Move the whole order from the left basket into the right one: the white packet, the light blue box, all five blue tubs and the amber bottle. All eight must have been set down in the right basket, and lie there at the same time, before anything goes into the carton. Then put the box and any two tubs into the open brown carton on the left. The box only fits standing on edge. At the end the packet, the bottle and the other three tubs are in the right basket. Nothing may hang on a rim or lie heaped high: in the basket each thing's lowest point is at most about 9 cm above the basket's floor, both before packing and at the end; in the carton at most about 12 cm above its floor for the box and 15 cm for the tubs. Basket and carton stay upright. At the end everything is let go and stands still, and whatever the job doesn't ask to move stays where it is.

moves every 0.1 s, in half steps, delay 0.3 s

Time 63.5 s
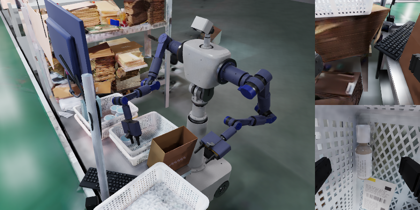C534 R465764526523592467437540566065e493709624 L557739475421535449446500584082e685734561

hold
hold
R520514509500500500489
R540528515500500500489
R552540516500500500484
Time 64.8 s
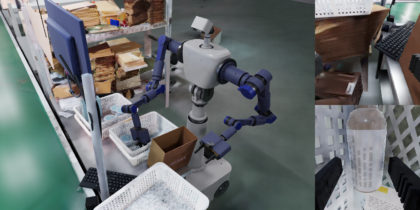C534 R478780526523591466437540566044e502719628 L557739475421535449446500584082e685734561

R500500500500500500460
R500500500500500500471
R500500500500500500471
R500500500500500500471
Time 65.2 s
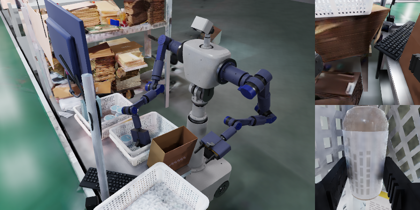C534 R479781525523591466437541566030e501719629 L557739475421535449446500584082e685734561

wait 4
R493476510
R488450518
R479420527
R475398534
R454406544
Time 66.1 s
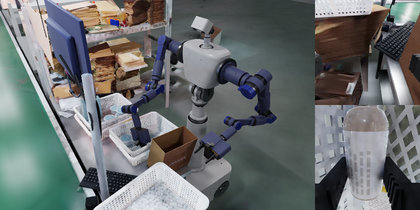C534 R478776527523591466437541566030e500719629 L557739475421535449446500584082e685734561

R434420555499502502490
R417442562501504503490
R407456563502504504490
R402468564
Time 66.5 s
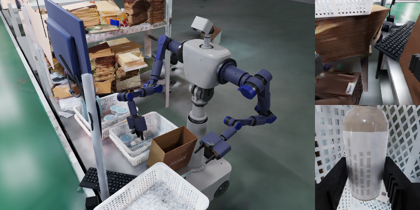C534 R469756537523591466437540566030e495719631 L557739475421535449446500584082e685734561

R399474565501502503490
R396478565502504504490
R399478565
R399478565501504503490
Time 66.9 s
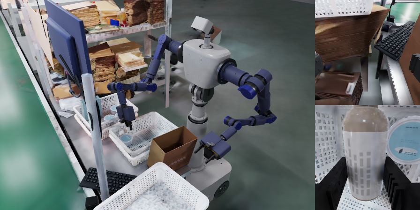C534 R445748553520592467437538568030e482718637 L557739475421535449446500584082e685734561

R398478566499504504490
R396484565502504504490
R395488567
R402512564501502503490
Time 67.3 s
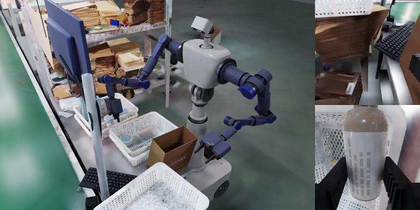C534 R424743567516593467438536570030e469714643 L557739475421535449446500584082e685734561

R405536562499504504490
R437576540
R466608523
R486606510
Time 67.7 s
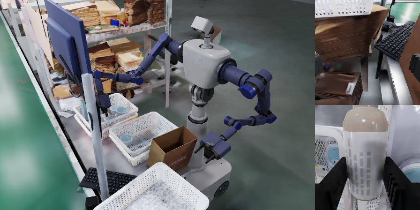C534 R403748579513593467438534571030e461712650 L557739475421535449446500584082e685734561

R495592504
R500566500
R502544497
R504522498500500500516
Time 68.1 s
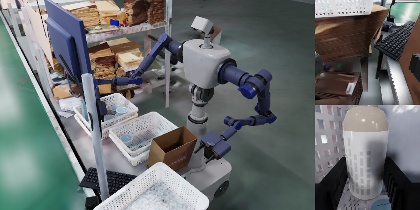C534 R400767581513593467438534571030e460714654 L557739475421535449446500584082e685734561

R500504500500500500516
R500502500500500500512
hold
hold
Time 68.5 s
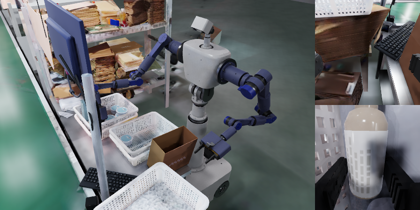C534 R400773581513593467439534571044e461716654 L557739475421535449446500584082e685734561

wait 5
R497472508
R494444516
R499410509503502499500
R503382499
R543400479506524502508
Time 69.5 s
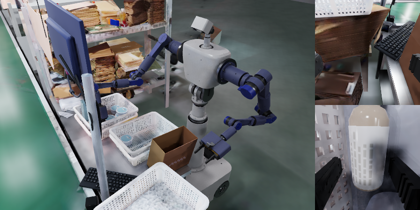C534 R400768582514594467438534571045e461715654 L557739475421535449446500584082e685734561

R585428463513544502508
R608458450515550503512
R618478447517554504509
R622492447518554502512
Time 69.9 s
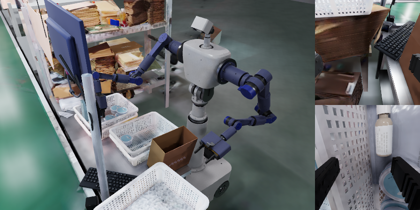C534 R411746578506596472458528586055e467715647 L557739475421535449446500584082e685734561

R619498448516556501509
R616510445518552502512
R618522439516550501509
R600550437512540501508
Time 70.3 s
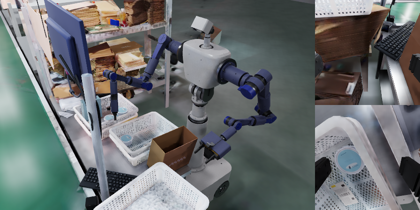C534 R433744568496598483494517598069e483718637 L557739475421535449446500584082e685734561

R583576440512530501505
R552574455507516500500
R523566470
R509536487
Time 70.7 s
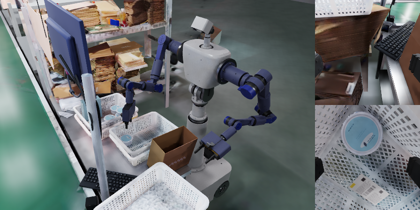C534 R454754556491600496527507596081e499718628 L557739475421535449446500584082e685734561

R503508499
hold
hold
hold
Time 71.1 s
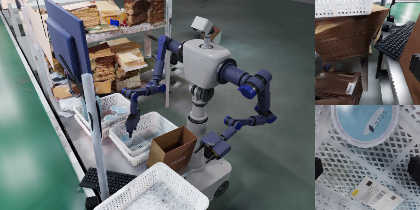C534 R458763552491600497527506596082e503718627 L557739475421535449446500584082e685734561

R498528496
R496556495
R497564498
R494568498500502500500
R481550504
R467534509e471506514
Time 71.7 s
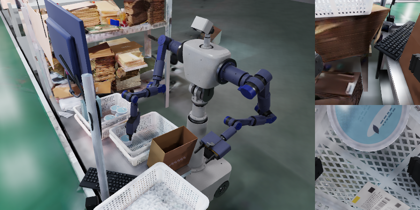C534 R457772550491599496527506596082e503719628 L557739475421535449446500584082e685734561

R467516509e471502512
R471504512
R481500507
R486500503
